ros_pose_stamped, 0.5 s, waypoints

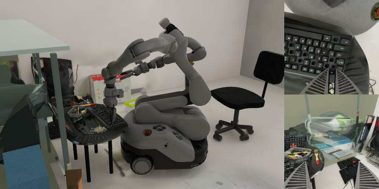R 336 -263 213, 93 0 -36, 1 -100 2, 119. L 386 238 52, 0 0 -100, -63 77 0, 13. Base. Camera 249 1891 837, -4 -94 -34, -100 4 0
right_pose: {position: {x: 0.3357, y: -0.2626, z: 0.2133}, orientation: {x: 0.824, y: 0.010, z: 0.566, w: 0.006}}
right_gripper: {position: 0.1186}
left_pose: {position: {x: 0.3859, y: 0.2379, z: 0.0516}, orientation: {x: 0.337, y: -0.941, z: 0.000, w: 0.000}}
left_gripper: {position: 0.0129}
base: {forward: 0.0000, left: 0.0000, turn_left: 0.000}

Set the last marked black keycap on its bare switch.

right_pose: {position: {x: 0.3359, y: -0.2626, z: 0.2132}, orientation: {x: 0.825, y: 0.010, z: 0.565, w: 0.006}}
left_pose: {position: {x: 0.3845, y: 0.2356, z: 0.0450}, orientation: {x: 0.278, y: -0.961, z: 0.002, w: -0.002}}
left_gripper: {position: 0.0102}
base: {forward: -0.0002, left: 0.0002, turn_left: 0.000}
